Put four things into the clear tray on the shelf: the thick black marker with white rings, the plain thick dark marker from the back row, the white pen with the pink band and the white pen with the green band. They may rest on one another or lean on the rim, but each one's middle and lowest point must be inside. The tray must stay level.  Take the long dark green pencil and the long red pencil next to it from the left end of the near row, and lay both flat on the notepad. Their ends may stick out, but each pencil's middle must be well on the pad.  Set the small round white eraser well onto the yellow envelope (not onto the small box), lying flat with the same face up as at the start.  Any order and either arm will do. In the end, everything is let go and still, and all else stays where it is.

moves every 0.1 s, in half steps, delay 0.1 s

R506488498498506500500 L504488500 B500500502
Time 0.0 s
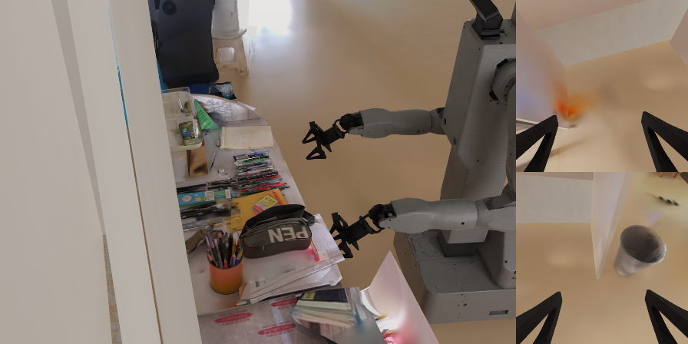C540 R546909771420560498488487598089e698881777 L558912634421561487495514599089e709881652 E500531

R508476497494512498500 L504466494
R515464489490520497500 L510448495502500506500
R519460485486524495500 L513438493501500508500
R522458480484524495500 L517438489
R522456480484524495500 L517440491500498504500
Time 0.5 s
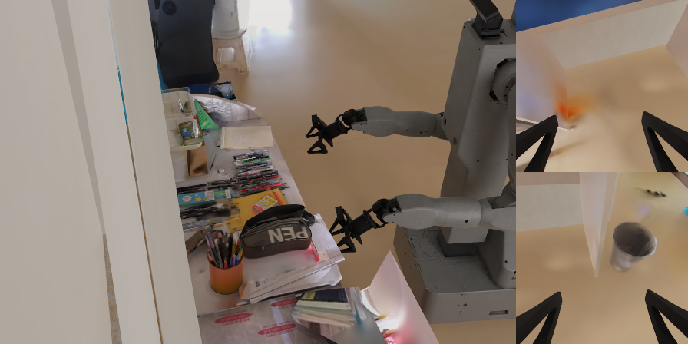C540 R549900771421561507502492600089e699881768 L561904634420559488495512599089e711881652 E500531

R521456484488520495500e502498448 L515436493502500506500
R519456483488516495500e501498464 L517436493502500506500
R517454487494506494500 L519438491502500506500
R519454493499502492500 L517438491
R523450492501494490500e472494706 L517440493502498506500
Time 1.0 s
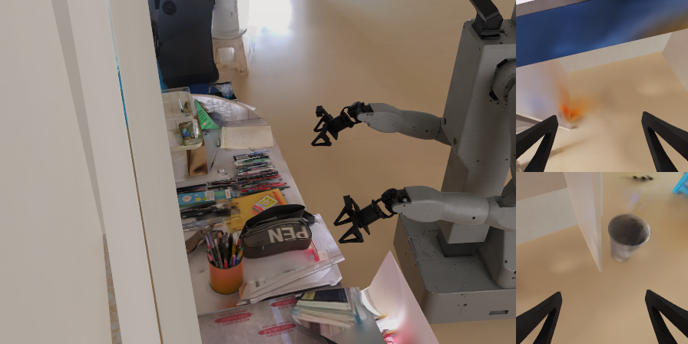C540 R554890767425565512517501599089e700881761 L565890634419558489494510599089e715881651 E500531

R530442502503496486500e462484712 L515438493502498506500
R532428500503496484500e450474705 L517438493
R537422495503494484500e442466688 L516438495502500506500
R539422489501492482500e458450651 L516434495502500506500
R540422495501490486500e475434616 L519438493502500506500
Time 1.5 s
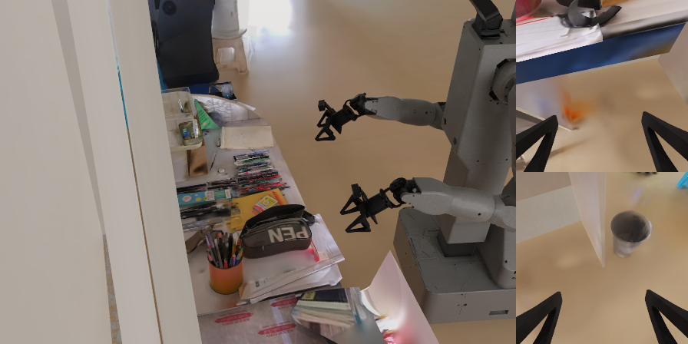C540 R558882766428569510516502599089e696879785 L569877633417555490494509599089e717879651 E500531

R528438500503494486500e487426571 L512456495
R518444503505498488500 L512448495
R516450497500498496500 L512436495500498504500
R513462489499498490500 L508448495
R515464491499498492500 L508446495e521432494
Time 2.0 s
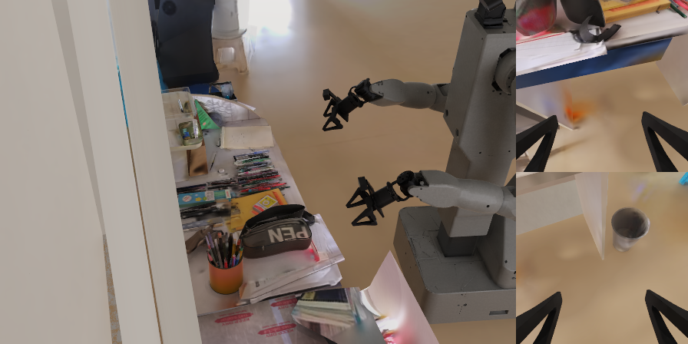C540 R563869765432573508513501599089e694866798 L573868633416554491494508600089e722869651 E500531

R510474495501500490500 L506460494e521430494
R514464495501500488500 L510450495502500504500
R519458491498496494500 L515438493
R514466495501500490500 L510450495
R514462495499498492500 L508444495500500506500
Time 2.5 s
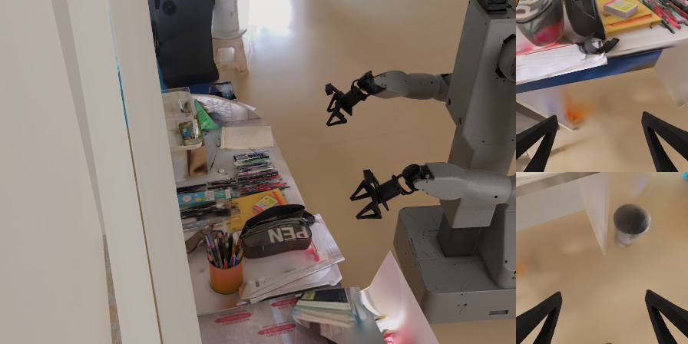C540 R567863764436576507512501599089e697854799 L576861633416553491494506600089e727856651 E500531

R510472495501500488500 L506458494
R515464493501498488500 L512450495
R519456493499494492500 L515442493502498502500
R514464497501498490500 L509450493
R512458501505498490500 L508442495502498506500
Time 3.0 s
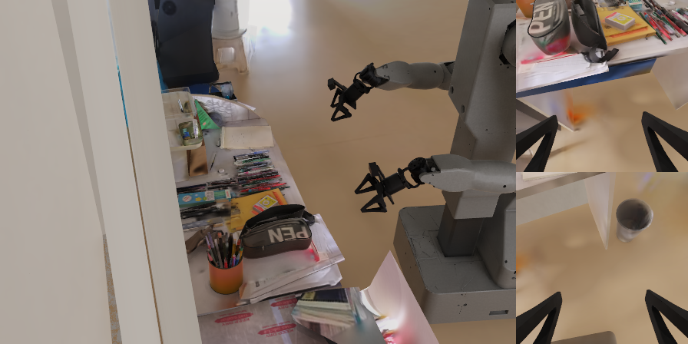C540 R570856762440580504509501600089e699841801 L579852632415552491493506600089e732843651 E500531

R517454493501494492500 L514436497
R517464491501496490500 L510452497e519426493
R514460499503498488500 L508446495502500506500e519426491
R516454497501494492500 L513436491
R514462497503498490500 L511450493
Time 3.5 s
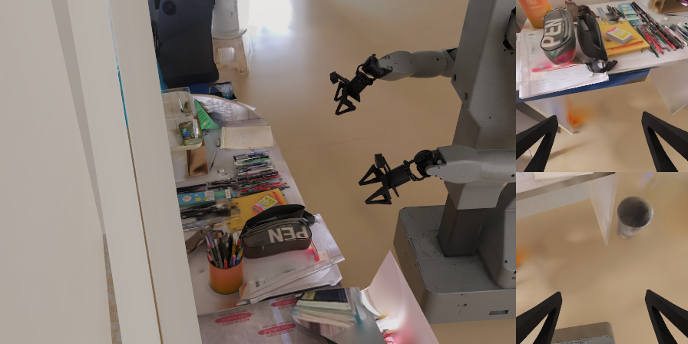C540 R573848761443582502505501600089e700827804 L582844632414550492493503600089e736830652 E500531

R514458501505498490500 L510444495
R518454495499494492500 L513436493500500504500
R515466493501498490500 L508448495
R512460503505498490500 L511446493502498506500
R516454495501496492500 L513438493
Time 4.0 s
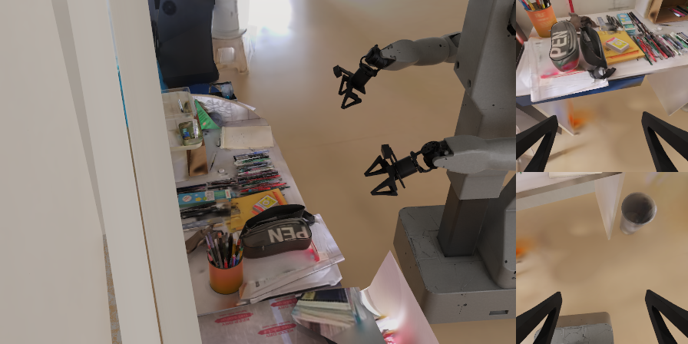C540 R577840760447585501501500600089e700813808 L585834632413548493493503600089e740816652 E500531

R514462495501498490500 L510450495
R514458499503498490500 L510446497502500504500
R518452495501496488500 L512436497
R523446494499492492500 L516428495502500506500
R512458501505498492500 L511446493
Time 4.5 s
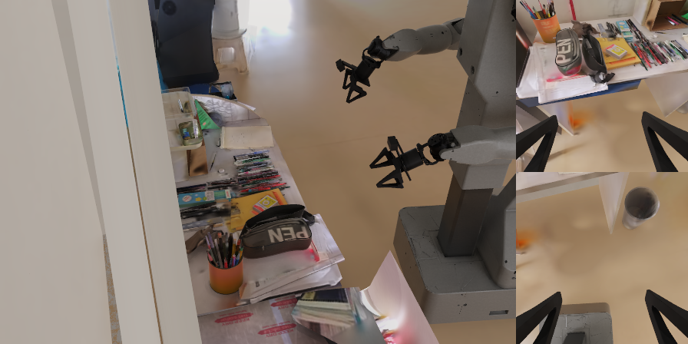C540 R581832758452588498497501600089e700800811 L589825632412547493493501600089e744802653 E500531

R512458501505498490500 L510444495
R519454493499494492500 L514440495502498502500
R515462491501498490500 L508450497
R510456501505498492500 L508444495502498506500
R512456499503498490500 L510446495
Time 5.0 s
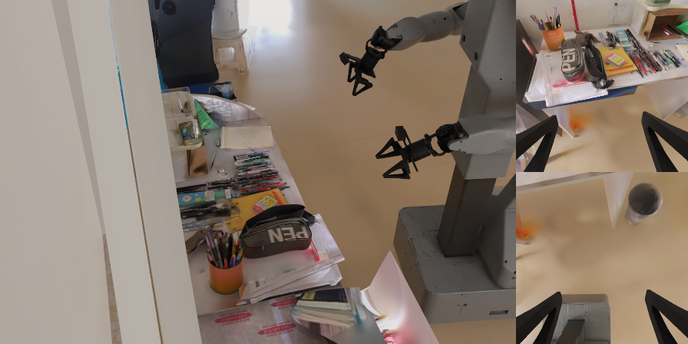C540 R585824757456590497494501600089e700786815 L592816631411545493493500600089e748788654 E500531

R514456495501496490500 L510444497
R504468502502498494500 L506460494
R498482504 L500472494
R496494502 L496486494
L496490496
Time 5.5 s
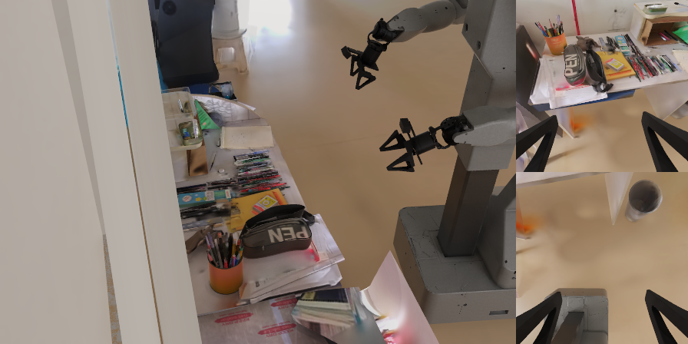C540 R587818757460591496492501600089e700776817 L594809631410544494493500600089e749779654 E500531

L496490496
L496490496
L496490496
R498496500 L498492498
R498496500 L498494500
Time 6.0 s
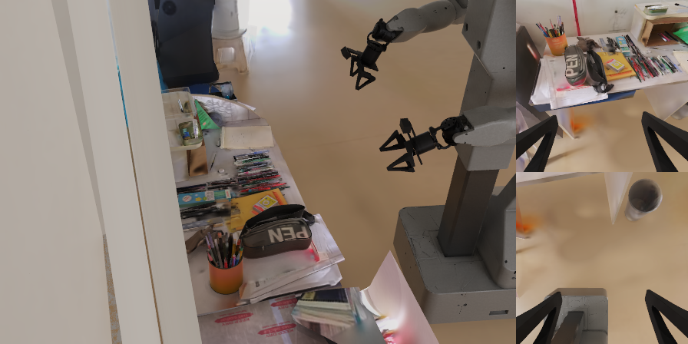C540 R587818757460592496492500600089e700776816 L594809631410544493492500600089e749779654 E500531

L500496500
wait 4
B504502501
B509504502
B513507503
B516509503
B518510503
B518510503
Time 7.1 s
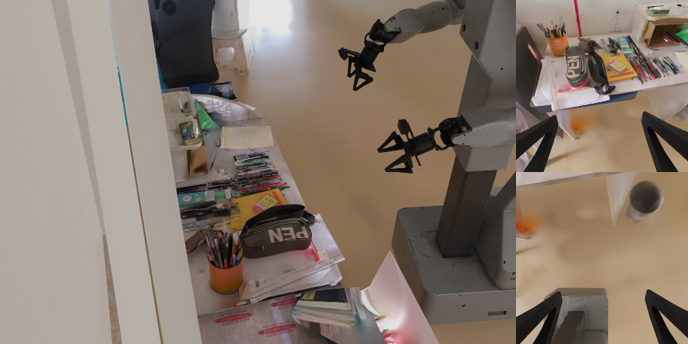C540 R584818755460592496491501600089e696776815 L591809629410544493492500600089e747779653 E500531

B518510504
B518510504
B518509504
B518509503
B518509503
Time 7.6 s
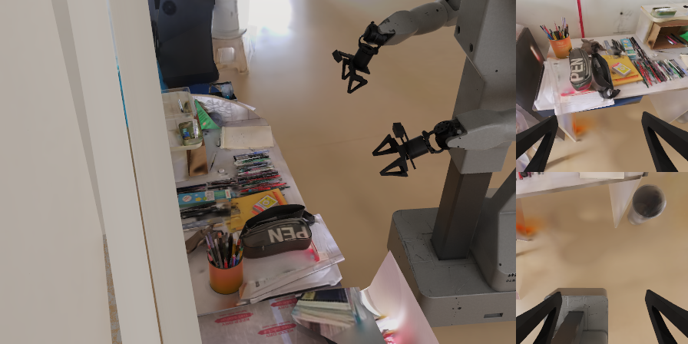C540 R578818750460592495490501599089e690776812 L587809625410544492491500600089e742779651 E500531

B518510503
B518510504
B518510504
B518510503
B518510503
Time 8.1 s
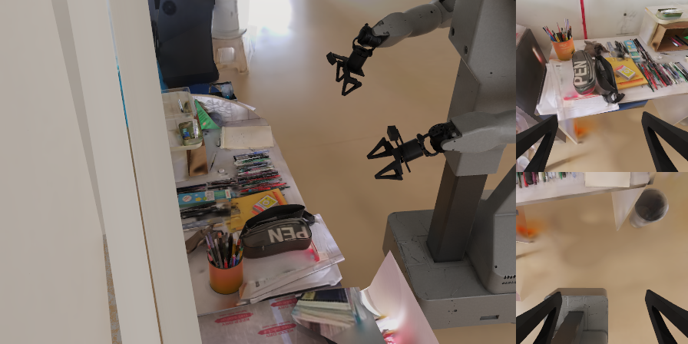C540 R573818746460592495489501599089e684776809 L582809621410544491490500599089e738779648 E500531

B518510503
B518510503
B518510504
B518510504
B518510504
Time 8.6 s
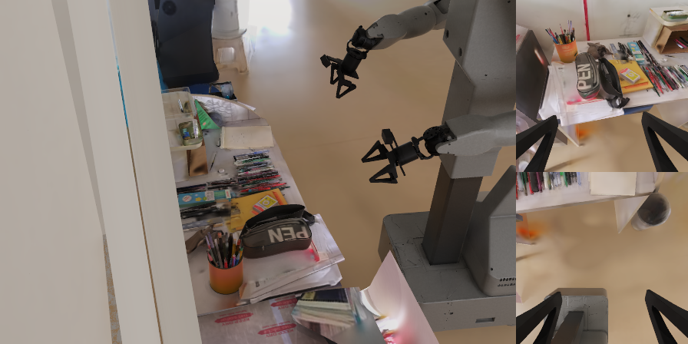C540 R567818742460592495488501599089e678776806 L578809617410544490489500599089e733779645 E500531

B518510503
B518509503
B518509503
B518509503
B518510504
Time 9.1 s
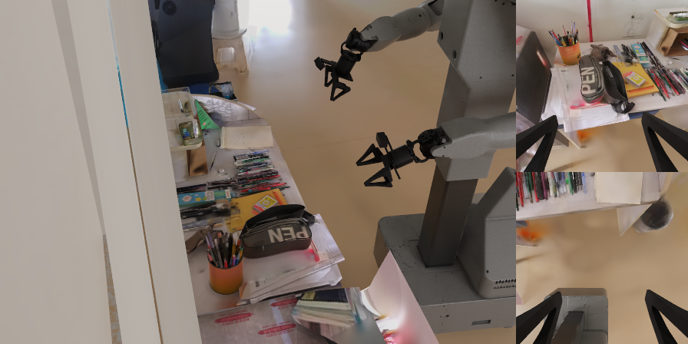C540 R561818738460592494487501599089e672776802 L573809613411544490488500599089e728779642 E500531

B518510504
B518510504
B518510503
B518510503
B518510503
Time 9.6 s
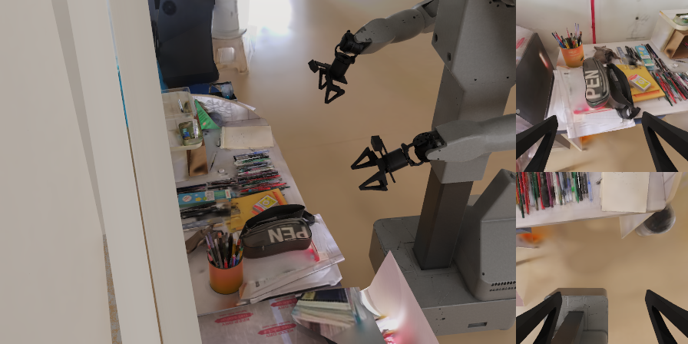C540 R556818734460592494487501599089e666776799 L569809608411544489487500599089e723779640 E500531

B518510503
B518510504
B518510504
B518510504
B518509503
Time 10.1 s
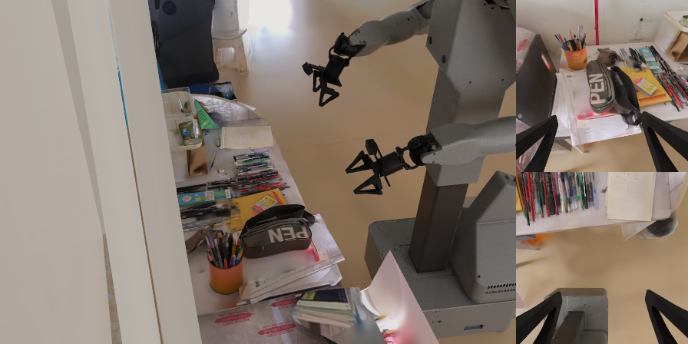C540 R550818729460592494486501599089e660776795 L565809604411544488487500599089e719779637 E500531

B518509503
B518509503
B518510503
B518510503
B518510504
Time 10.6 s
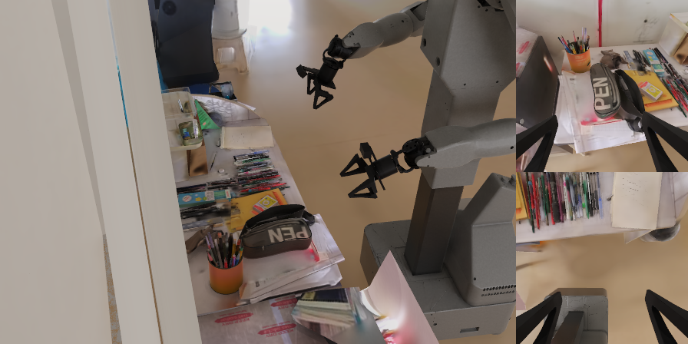C540 R545818725460592493485501599089e654776792 L560809600411544487486500599089e714779634 E500531

B518510504
B518510504
B518510503
B518510503
B518510503
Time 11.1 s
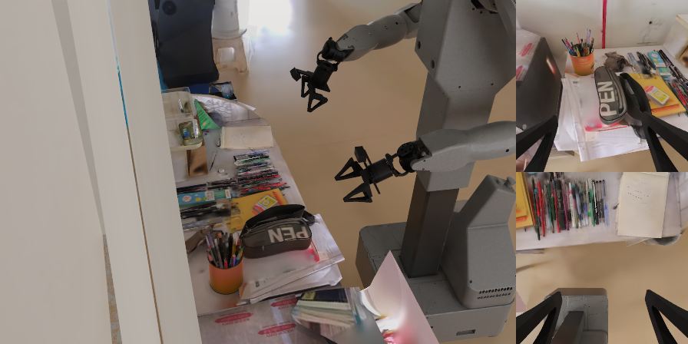C540 R540818720460592493484501599089e648776789 L556809596411544486485500599089e709779631 E500531

B518509503
B518509504
B518509504
B518510503
B518510503
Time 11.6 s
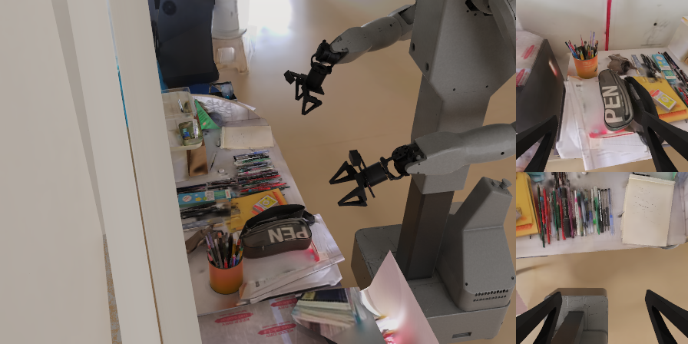C540 R534818716460592493483501599089e642776785 L552809591411544486484500599089e705779628 E500531

B518510503
B518510503
B518510503
B518510504
B518510504
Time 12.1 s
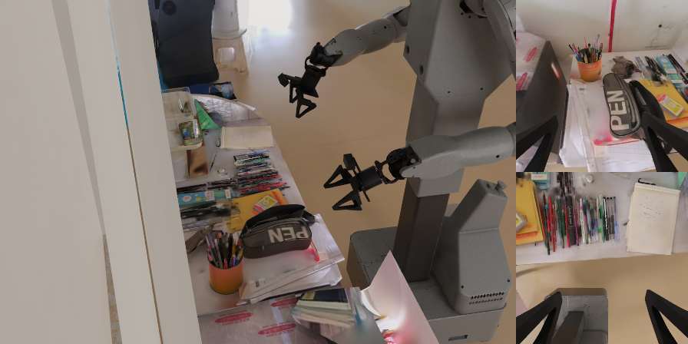C540 R529818711461592492482501598089e636776781 L547809587411544485483500599089e700779625 E500531

B518509504
B518509503
B518509503
B518510503
B518510504
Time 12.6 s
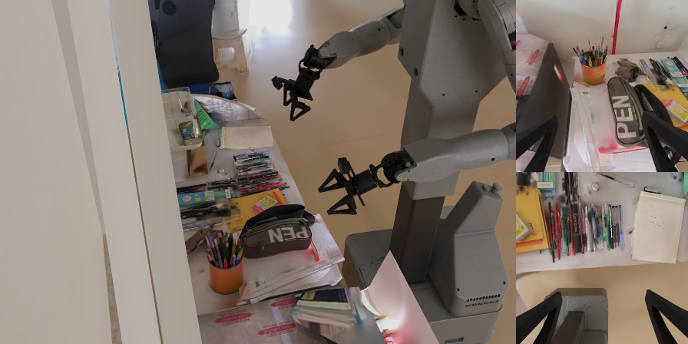C540 R524818707461592492482501598089e630776778 L543809583411544484482500598089e696779622 E500531

B518510504
B518510503
B518510503
B518510503
B518510504
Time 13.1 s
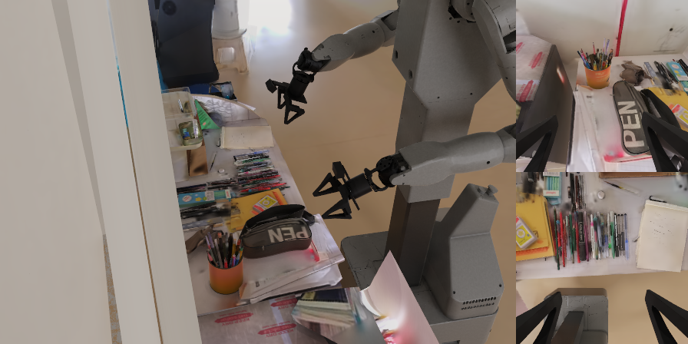C540 R519818702461592492481501598089e624776774 L539809578412544483482500598089e691779618 E500531

B518509504
B518509503
B518509503
B518510503
B518510503
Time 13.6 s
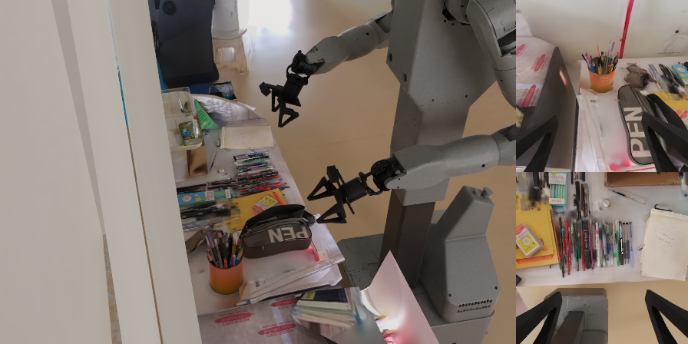C540 R513818698461592491480501598089e618776770 L535809574412544483481500598089e687779615 E500531

B518510503
B518510504
B518510504
B518509504
B518509503
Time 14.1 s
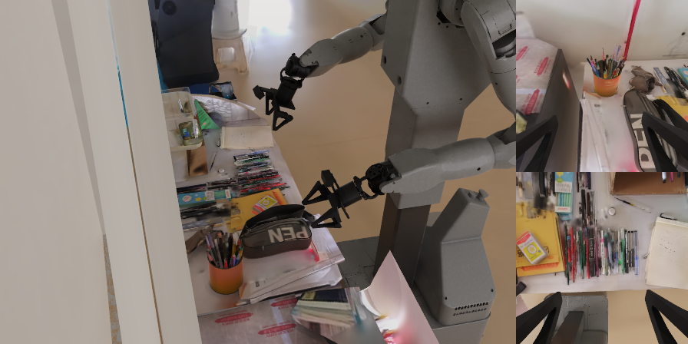C540 R508818693461592491479501598089e613776766 L531809569412544482480500598089e682779612 E500531

B518509503
B519510503
B519510503
B519510503
B518510503
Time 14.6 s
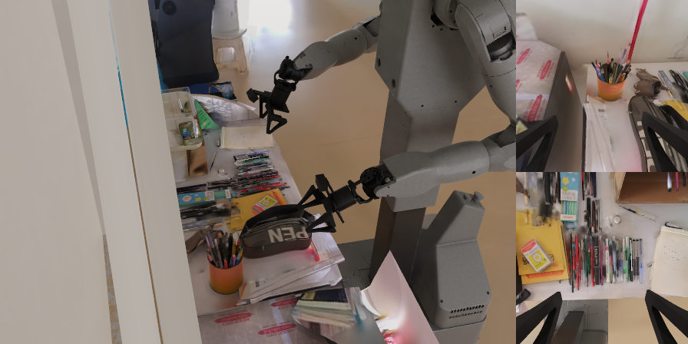C540 R503818688461592491478501598089e607776763 L527809564412544481479500598089e678779609 E500531

B518510504
B518510504
B518509504
B518509503
B518509503
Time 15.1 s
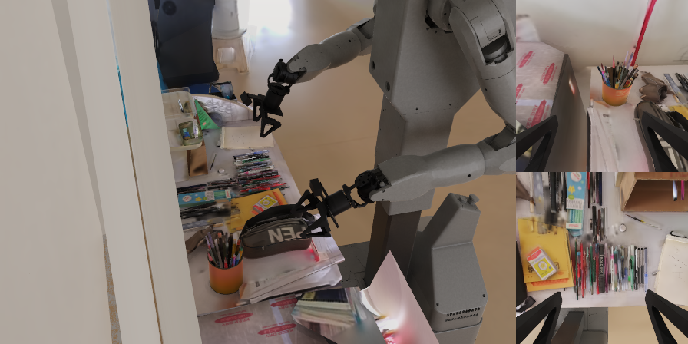C540 R498818683461592490477501597089e601776759 L523809560412544480478500598089e674779605 E500531

B518510503
B518510503
B518510503
B518510504
B518510504
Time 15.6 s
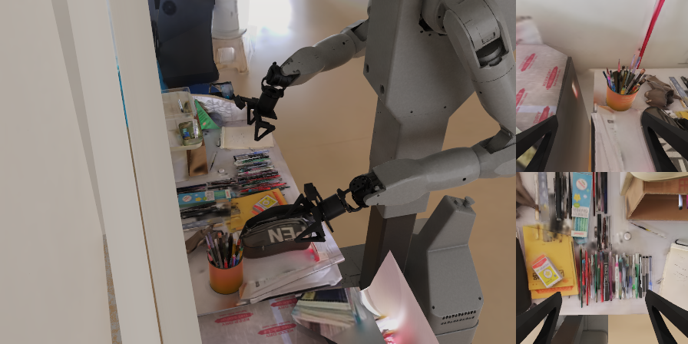C540 R493818678461592490476501597089e595776755 L519809555412544480477500597089e669779602 E500531

B518509504
B518509503
B518509503
B518510503
B514508502
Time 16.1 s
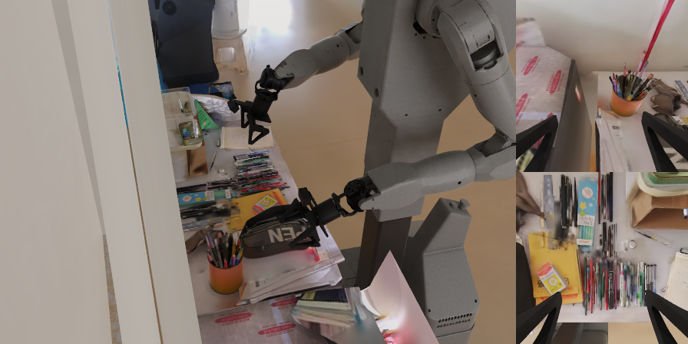C540 R488818674461592490476501597089e590776751 L515809551412544479476500597089e665779599 E500531

B510506502
B505503501
hold
hold
hold
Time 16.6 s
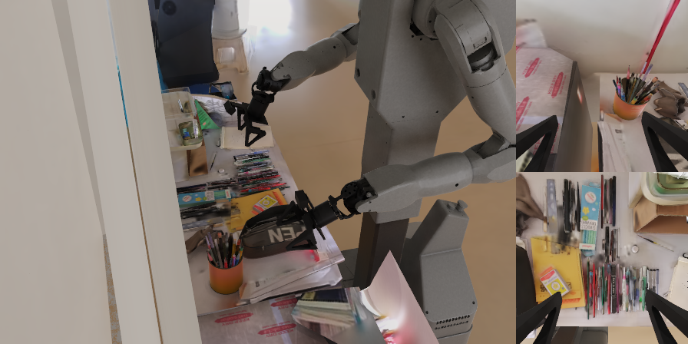C540 R486818671461592490475501597089e587776749 L513809549413544479476500597089e663779597 E498534

E376654
E376654
E412610
E474536
hold
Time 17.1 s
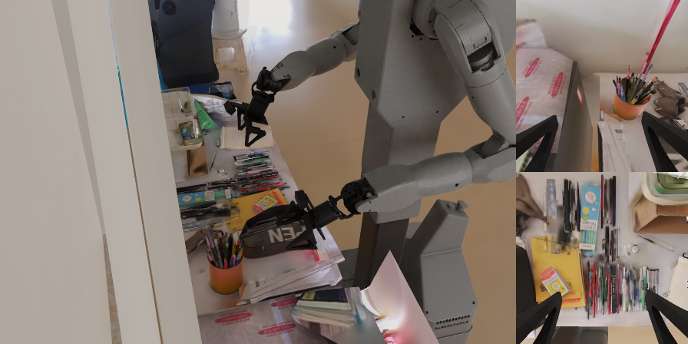C540 R486818671461592490475501597089e587776749 L513809549413544479476500597089e663779597 E475561

hold
R520516500501500496460
R541536500502500491460
R557552499504500487460
R567562497503500485464
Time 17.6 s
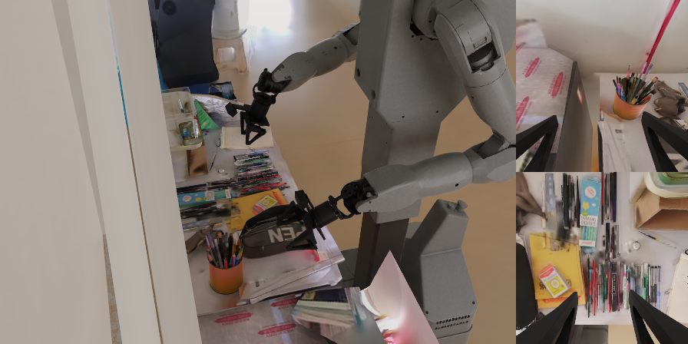C540 R489822671464593490475501597046e589776749 L513809548413544479476500597089e663779597 E475562

R565560498503500485480
R538534499502500491494
R537534501502500491500
R547542501504500489500
R557552501504500487500
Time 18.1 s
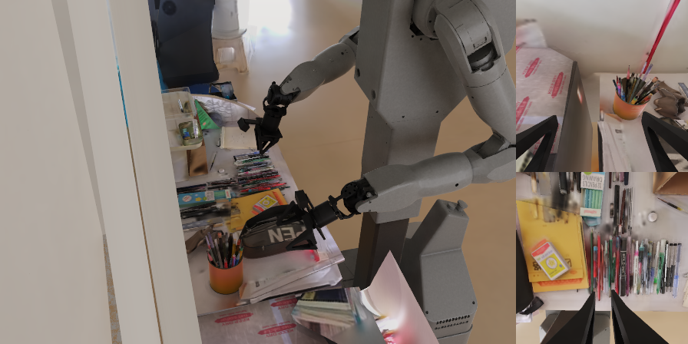C540 R500833671472596492475501597016e596777747 L513809548413544479476500597089e663779597 E475562

R545538499502500489500
R544538498502500491500
R547542499504500489500
R555550502504502487500
R541536500502502491500
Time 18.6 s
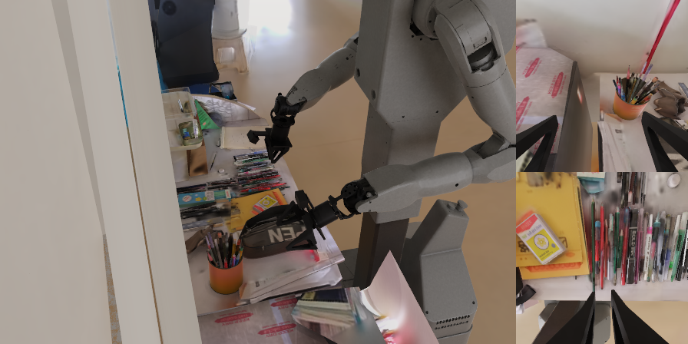C540 R511844671481598495475500597016e601777746 L513809548413544479476500597089e663779597 E475562

R545536499502500491500
R549544499504500489500
R555552502504500487500
R542536498502500491500e496492513
R540534498502500491500e487490519
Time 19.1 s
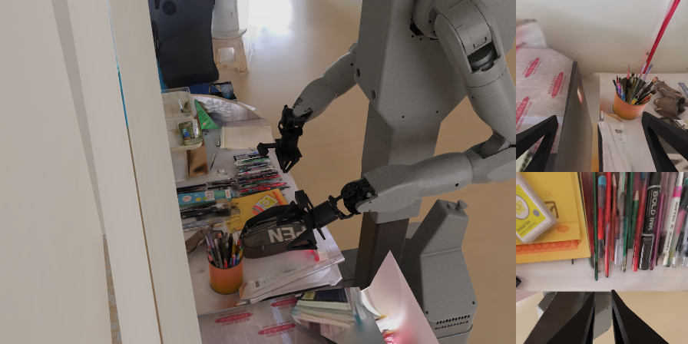C540 R522855671489599497475500597016e605778744 L513809548413544479476500597089e663779597 E475562

R533534504502500491500
R524534508503502493500e482492514
R515520503e481492516
R494514499
R478516502502502500500
